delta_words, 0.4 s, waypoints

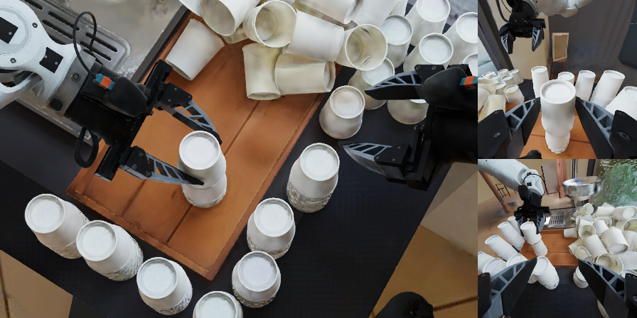R 141 771 263, -77 57 27, 42 15 89, 70. L -44 820 236, 83 39 -41, -44 0 -90, 49. Camera 959, 0 96 28, 100 0 0

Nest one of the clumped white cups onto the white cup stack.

R right 0 tipaway 0 open 1 L left 1 down 18 away 1 tipaway 1 close 3
